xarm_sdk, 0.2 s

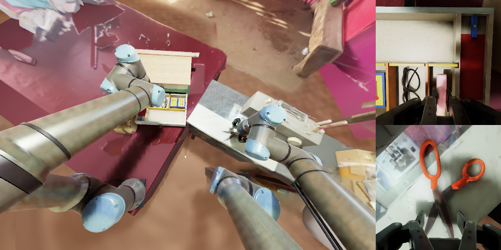R 318 -311 37, 1 0 -100, -98 -21 -1, 59. L 552 207 73, 0 -1 -100, 8 100 -1, 17. Camera 180 -2 680, 30 -3 -95, -3 -100 2
right.set_servo_cartesian([317.7, -311.3, 37.0, -179.7, 0.1, -78.1])
right.set_gripper_position(576)
left.set_servo_cartesian([552.1, 207.2, 73.4, -179.7, 0.0, 175.6])
left.set_gripper_position(162)

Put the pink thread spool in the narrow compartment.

right.set_servo_cartesian([317.7, -311.3, 36.8, -179.6, 0.0, -78.1])
right.set_gripper_position(580)
left.set_servo_cartesian([553.3, 205.8, 59.0, -180.3, -0.1, 174.3])
left.set_gripper_position(2)
